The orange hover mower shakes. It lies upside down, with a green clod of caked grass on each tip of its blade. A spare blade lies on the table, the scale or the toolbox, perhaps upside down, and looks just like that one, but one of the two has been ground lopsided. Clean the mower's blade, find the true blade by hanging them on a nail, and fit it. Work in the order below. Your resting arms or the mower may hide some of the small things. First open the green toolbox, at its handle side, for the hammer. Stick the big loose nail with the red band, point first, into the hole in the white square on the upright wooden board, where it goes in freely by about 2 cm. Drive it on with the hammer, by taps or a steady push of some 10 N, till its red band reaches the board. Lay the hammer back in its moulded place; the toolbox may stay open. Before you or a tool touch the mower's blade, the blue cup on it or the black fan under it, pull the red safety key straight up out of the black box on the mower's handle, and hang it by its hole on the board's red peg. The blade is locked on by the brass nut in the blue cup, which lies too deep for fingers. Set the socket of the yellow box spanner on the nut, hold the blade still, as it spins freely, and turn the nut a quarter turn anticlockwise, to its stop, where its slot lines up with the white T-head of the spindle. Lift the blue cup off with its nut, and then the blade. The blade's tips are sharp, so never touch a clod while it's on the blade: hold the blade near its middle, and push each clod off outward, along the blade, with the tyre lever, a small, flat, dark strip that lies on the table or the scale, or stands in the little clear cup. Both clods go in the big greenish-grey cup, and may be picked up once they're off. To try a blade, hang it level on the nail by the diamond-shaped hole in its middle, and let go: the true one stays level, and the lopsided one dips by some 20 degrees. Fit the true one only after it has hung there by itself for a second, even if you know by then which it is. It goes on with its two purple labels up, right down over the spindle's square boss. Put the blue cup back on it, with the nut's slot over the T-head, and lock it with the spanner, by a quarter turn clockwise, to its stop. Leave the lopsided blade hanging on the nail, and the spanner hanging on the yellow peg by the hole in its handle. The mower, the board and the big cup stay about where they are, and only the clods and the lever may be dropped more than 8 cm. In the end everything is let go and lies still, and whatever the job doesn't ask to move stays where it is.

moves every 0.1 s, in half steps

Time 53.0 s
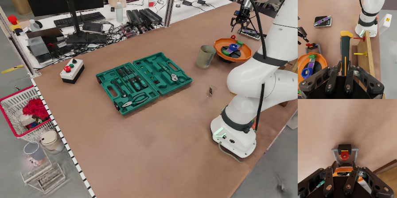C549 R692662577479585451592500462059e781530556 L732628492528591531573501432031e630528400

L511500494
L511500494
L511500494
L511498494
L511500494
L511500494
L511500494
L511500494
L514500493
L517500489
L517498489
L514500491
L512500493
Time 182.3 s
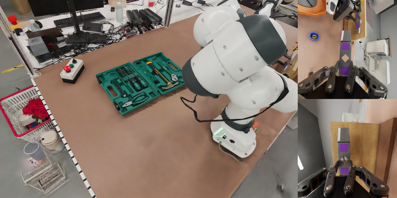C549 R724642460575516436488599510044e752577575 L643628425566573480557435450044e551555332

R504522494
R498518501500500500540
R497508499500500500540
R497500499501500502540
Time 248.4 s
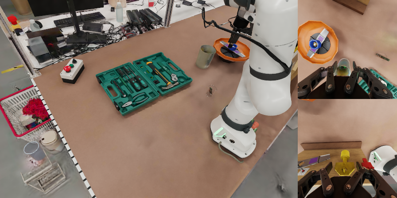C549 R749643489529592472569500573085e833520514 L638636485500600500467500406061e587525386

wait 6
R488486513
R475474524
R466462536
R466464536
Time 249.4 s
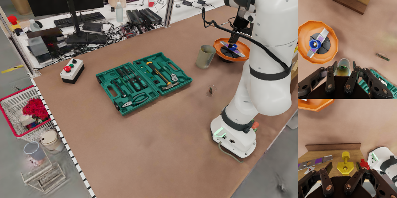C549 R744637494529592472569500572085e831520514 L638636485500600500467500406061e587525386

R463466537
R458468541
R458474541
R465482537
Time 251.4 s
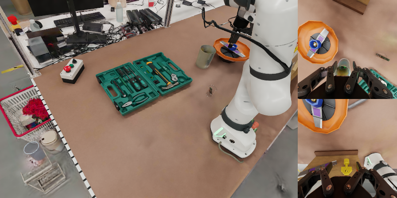C549 R728628509529592472569500572085e818518518 L638636485500600500467500406061e587525386

hold
hold
hold
hold
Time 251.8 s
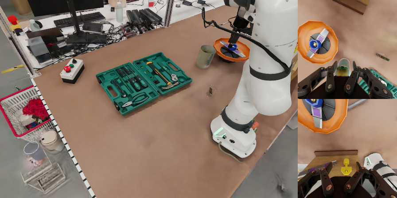C549 R728628509529592472569500573085e818518518 L638636485500600500467500406061e587525386

hold
hold
hold
hold
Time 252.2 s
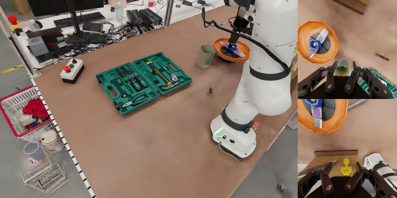C549 R728628509529592472569500573085e818518518 L638636485500600500467500406061e587525386

done
